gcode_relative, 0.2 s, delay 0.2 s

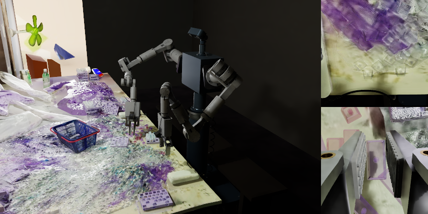R 443 25 47, 17 37 -91, 91 -42 0, 16. L 371 427 110, -1 -1 -100, 0 -100 1, 81. Camera 848 1679 841, -32 -88 -34, -94 34 0

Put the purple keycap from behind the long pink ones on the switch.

T1 G91 G1 X-8.0 Y-1.3 Z2.1 A0.0 B0.1 C-6.0 S14.8
